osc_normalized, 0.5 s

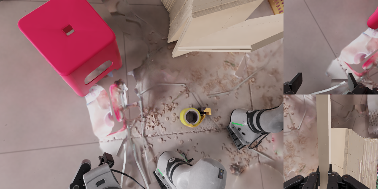R 383 -149 572, 39 -1 -92, 92 -6 39, 16. L 246 552 301, 19 19 -96, 61 -79 -4, 89. Camera 403 399 921, 1 -19 -98, -45 -88 17

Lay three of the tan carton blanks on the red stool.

[0.041, 0.682, 0.404, 0.029, -0.394, 0.086, 1.00, -0.002, -0.001, -0.003, -0.002, 0.000, 0.005, -0.99]
